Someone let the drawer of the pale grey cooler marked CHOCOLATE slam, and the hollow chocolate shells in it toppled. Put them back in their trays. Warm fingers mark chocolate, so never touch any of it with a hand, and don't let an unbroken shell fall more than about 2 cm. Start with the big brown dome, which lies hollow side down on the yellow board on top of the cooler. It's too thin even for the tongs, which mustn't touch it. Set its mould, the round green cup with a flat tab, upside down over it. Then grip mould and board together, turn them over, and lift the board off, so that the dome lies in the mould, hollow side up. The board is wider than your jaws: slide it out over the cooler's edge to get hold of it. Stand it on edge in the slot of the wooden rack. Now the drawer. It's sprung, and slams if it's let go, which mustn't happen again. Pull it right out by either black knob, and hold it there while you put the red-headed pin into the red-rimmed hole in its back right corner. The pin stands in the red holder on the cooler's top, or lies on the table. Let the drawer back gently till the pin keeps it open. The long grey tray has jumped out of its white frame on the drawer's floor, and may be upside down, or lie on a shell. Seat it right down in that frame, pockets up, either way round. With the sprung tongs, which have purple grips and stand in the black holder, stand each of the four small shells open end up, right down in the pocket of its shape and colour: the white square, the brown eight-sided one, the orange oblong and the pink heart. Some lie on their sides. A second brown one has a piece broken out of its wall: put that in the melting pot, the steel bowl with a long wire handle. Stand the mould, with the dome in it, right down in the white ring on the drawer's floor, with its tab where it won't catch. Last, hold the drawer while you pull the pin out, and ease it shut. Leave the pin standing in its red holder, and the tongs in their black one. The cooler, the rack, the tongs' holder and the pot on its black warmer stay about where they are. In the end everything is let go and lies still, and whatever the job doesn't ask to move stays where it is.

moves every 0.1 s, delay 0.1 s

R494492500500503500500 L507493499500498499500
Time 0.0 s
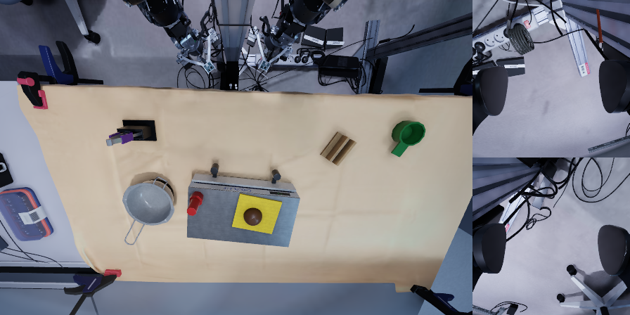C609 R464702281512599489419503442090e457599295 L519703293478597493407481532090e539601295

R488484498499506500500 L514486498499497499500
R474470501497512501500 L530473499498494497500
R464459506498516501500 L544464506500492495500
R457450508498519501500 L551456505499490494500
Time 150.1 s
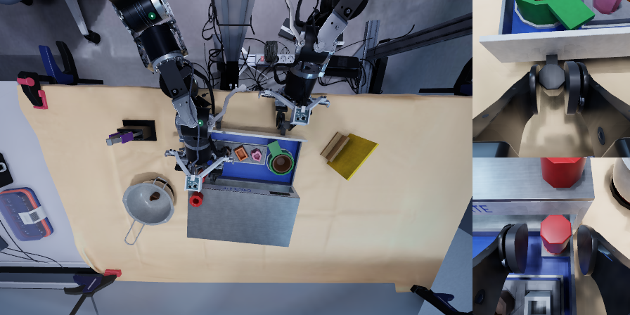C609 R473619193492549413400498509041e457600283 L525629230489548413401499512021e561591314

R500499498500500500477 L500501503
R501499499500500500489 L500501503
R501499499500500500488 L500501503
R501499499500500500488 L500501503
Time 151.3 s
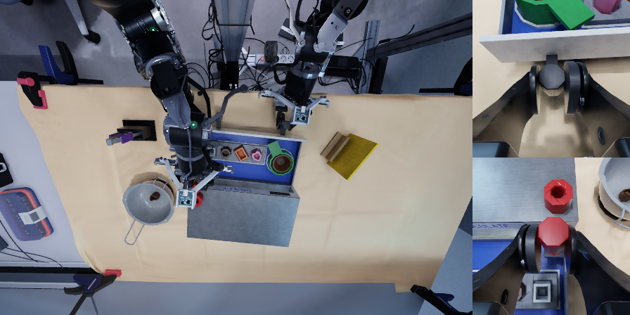C609 R473603193491553415400498509022e457599276 L525629230489548413401499512021e561591314

R492465466496501500490 L500501503
R491483460495501500490 L500501503
R494504474 L500501503
R495510489 L500501503
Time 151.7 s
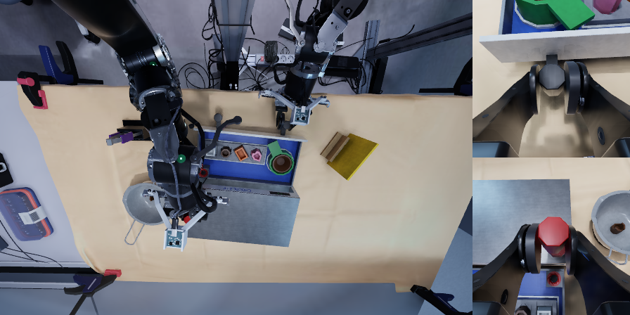C609 R471592181492549413400499508022e457596263 L525629230489548413401499512021e561591314

R497508497 L500501503
R497504500e494499500 L500501503
R497501501e494499499 L500501503
R498501501 L500501503
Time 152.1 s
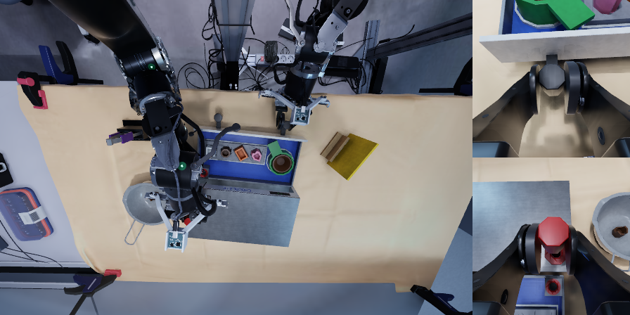C609 R471594179492549413400499509022e456595262 L525629230489548413401499512021e561591314

L500501503
L500501503
L500501503
L500501503
R499502503 L499501494
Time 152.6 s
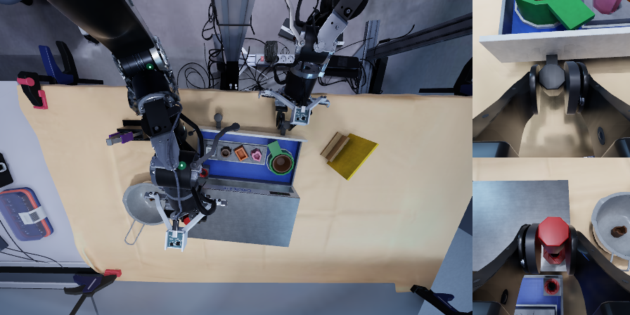C609 R470594179492549413400498509022e456595262 L525629230489548413401499512021e561591314

R498504506 L497501485
R499508505 L496500473
R500509503 L496501468
R501509503 L496500465
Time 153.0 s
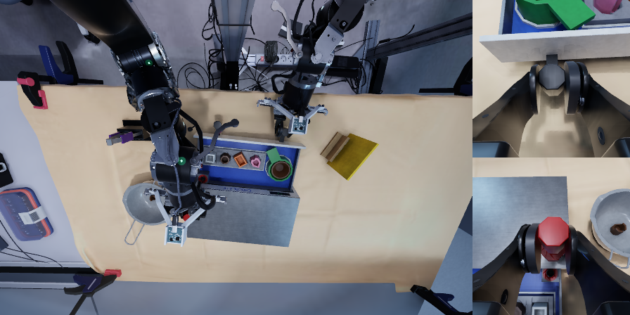C609 R470596180491549413400498509022e455596264 L524629223489548413401499512021e560594309

R500508504 L495499464
R500509503 L495499464
R500509500 L495499464
R500512499 L495499465
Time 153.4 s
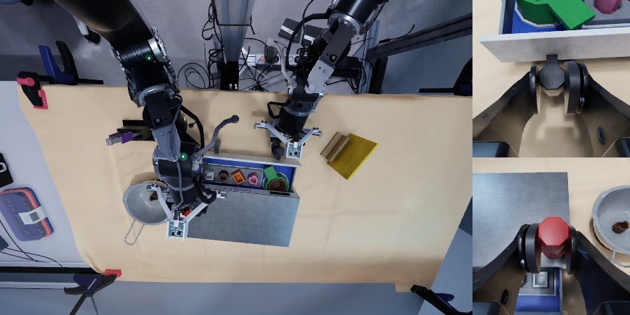C609 R470598181491548413400498509022e455597266 L523629210489548413401499512021e556598297

R500513499 L495499465
R500509500 L495499472
R500504500 L496499478
L497499487
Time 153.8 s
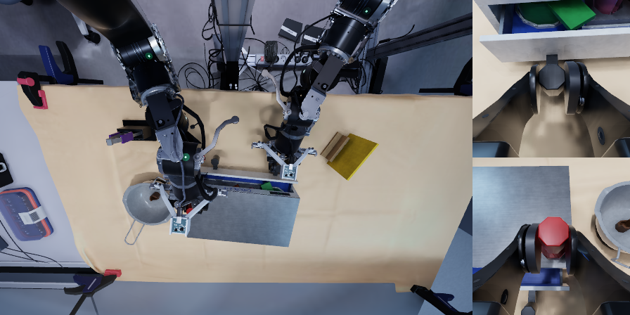C609 R470601180491549413400498509022e455597267 L522629199490548413401499511021e554600287

L497499492
L497499495
L497499495
L497500495
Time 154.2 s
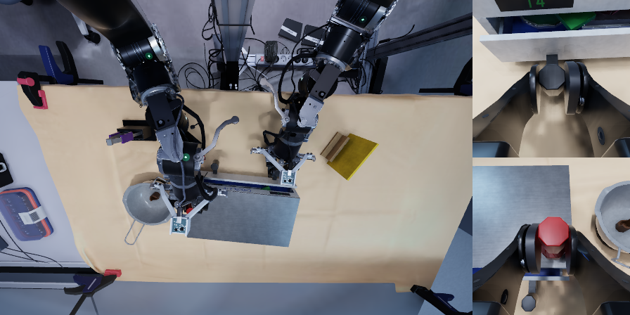C609 R470601180491549413400498509022e455597267 L522629196490549413401499511021e553600284

L497500495
L497500495
L497499495
L497499496
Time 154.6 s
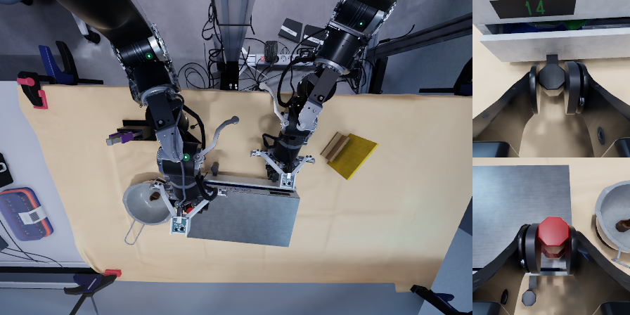C609 R470601180491549413400498509022e455597267 L521629194490549413401499511021e552600283

L497499496
L497500497
L498501499
L498500499
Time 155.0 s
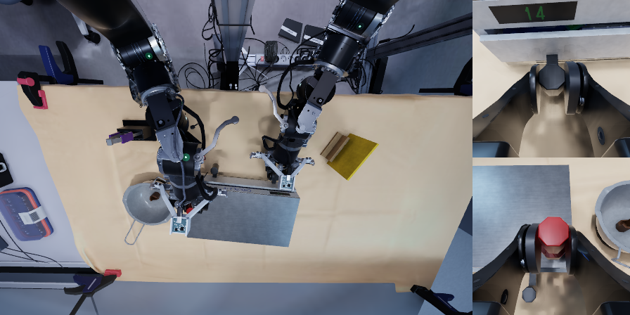C609 R470601180491549413400498509022e455597267 L521629193490549413401499511021e552600282

L498500499
L498500499
L498500500
L498500500
L498500500
R500500500501500500523 L498500499500501500530
R500500500500500500523 L498500499500501500529
R500499499500500500517 L498500499500501500521
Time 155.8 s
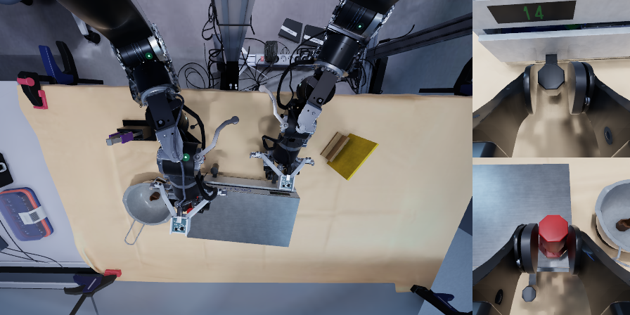C609 R470602180491549413400498509035e455597267 L521630193490549413401499511037e552600282

hold
hold
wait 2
R500494506 L501494507
R501487512 L502488513
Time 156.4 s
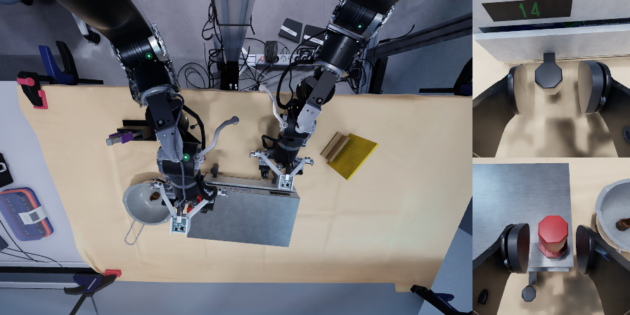C609 R470602181491550414400498509045e455597267 L521630194489549414401499512049e552600282

R503474522 L503476523
R505469530 L506473533
R504471532 L504474536
R503477531 L503481535
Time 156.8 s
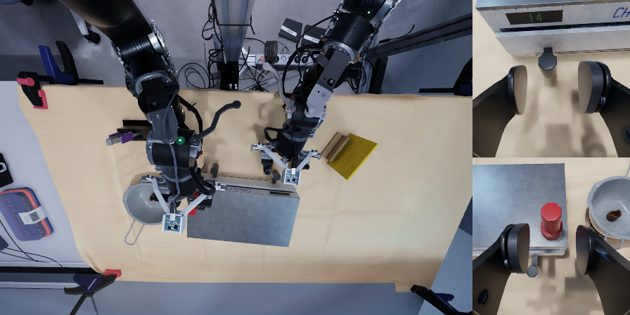C609 R470593189490550414401498510045e455597268 L521620202489548413401498512049e555600288

R503485524 L501489527
R503490517 L501493519
R503495509e509502507 L502496510
R503498504e508502505 L502498504e497500506
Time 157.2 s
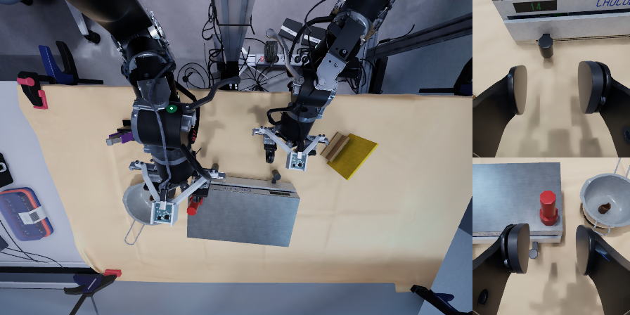C609 R470587197490550414400497510045e455598271 L521615211488549413401498513049e558598295

R501499501 L502499501e496500504
R500498500 L502499501
hold
R501498500
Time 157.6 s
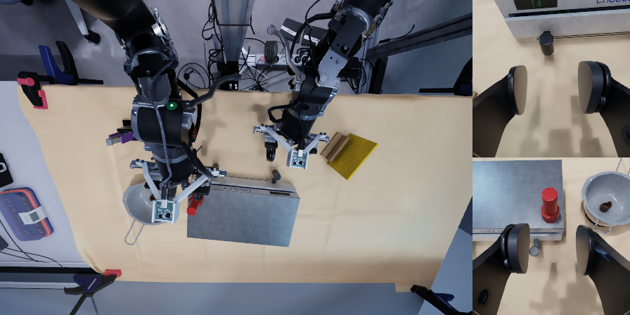C609 R471587198491550414400498509045e457598271 L521615212488549414401499513049e557598296

hold
hold
hold
hold
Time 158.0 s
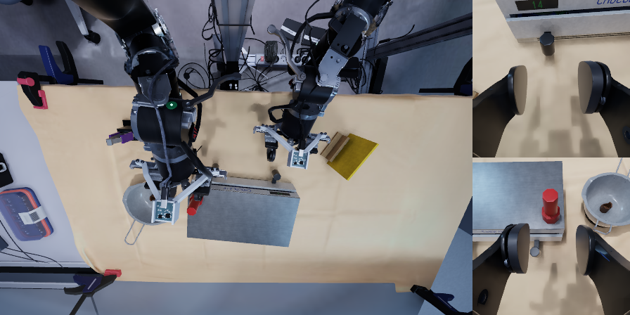C609 R471587198491550414400498509045e457598271 L522615212489549413401499513049e557598296

hold
hold
hold
hold
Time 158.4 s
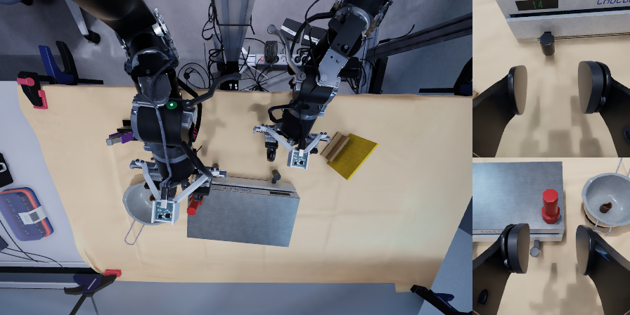C609 R471587198491550414400498509045e457598271 L522615212489549413401499512049e557598296

hold
hold
hold
hold
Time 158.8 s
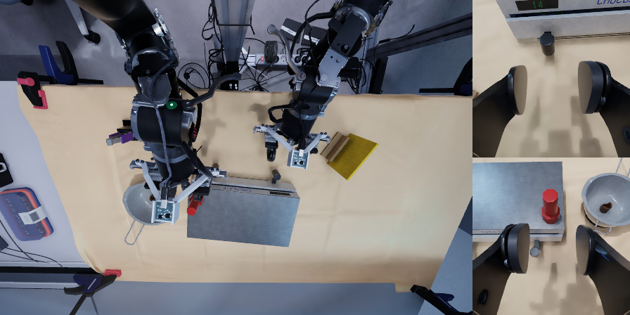C609 R471587198491550414400498509045e457598271 L522615212489549413401499512049e557598296

hold
hold
hold
hold
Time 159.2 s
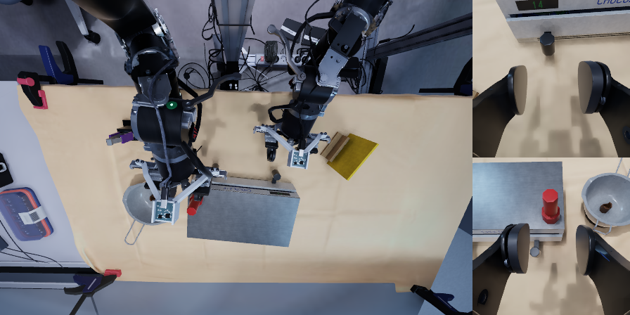C609 R471587198491550414400498509045e457598271 L522615212489549413401499512049e557598296

done
